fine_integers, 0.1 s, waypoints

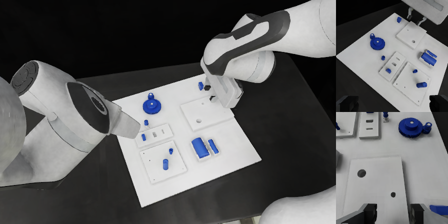R 548 -245 70, -3 35 -94, 99 11 1, 38. L 408 63 196, 20 -42 -88, -68 -71 19, 78. Camera -8 16 796, 57 -12 -81, -21 -98 0
54762,-24488,7044,-19104,-21317,-3527,3823,40840,6283,19557,25873,-9695,4909,7800

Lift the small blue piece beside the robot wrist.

59370,-24696,7229,-18164,-20368,-4729,3793,42462,5529,17092,25276,-10982,5474,7800
